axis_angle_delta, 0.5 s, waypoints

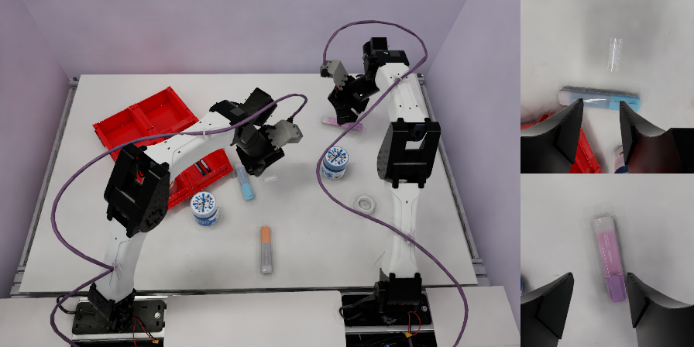R 533 -267 68, 25 46 -85, 89 -46 1, 54. L 358 -16 76, 16 -36 -92, -94 -35 -3, 39. Camera -180 -4 953, 50 -2 -86, -3 -100 1

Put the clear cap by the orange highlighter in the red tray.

right position: -0.1 -2.2 -0.9; rotation: -0.15 0.99 0.03 2.1; gripper: 5.4
left position: -0.4 -1.8 -1.6; rotation: -0.11 0.22 -0.97 5.9; gripper: 4.0
